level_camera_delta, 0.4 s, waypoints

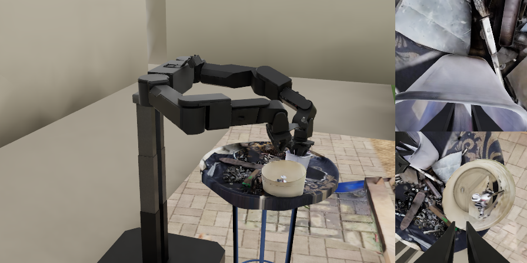R 301 614 1495, 17 94 29, 17 26 -95, 14. L 415 746 1689, -8 99 -9, -77 0 64, 20. Base. Camera 790, 0 34 94, 100 0 0

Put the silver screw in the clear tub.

R500500500500500500501 L489477495500500504501
